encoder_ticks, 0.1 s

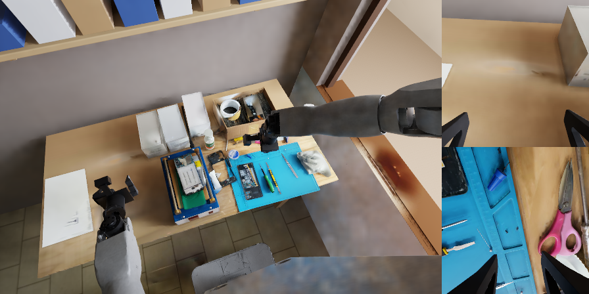R joints -60 -44 109 75 -30 -37 27, 531 -277 57, 6 -1 -100, 96 -26 6, 41. L joints -13 8 6 -88 8 12 3, 549 338 121, 89 6 -44, 7 -100 0, 89. Torso joints -36. Base. Head -18 62. Camera 178 37 915, 43 -14 -89, -32 -95 -1
1360,1545,3293,2904,1702,1628,2357,41,1898,2135,2116,1048,2140,2182,2077,89,-36,0,0,2048,1841,2756

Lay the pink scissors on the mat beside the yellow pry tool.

1377,1561,3227,2866,1821,1665,2431,43,1898,2135,2116,1048,2140,2182,2077,89,-36,0,0,2048,1841,2756
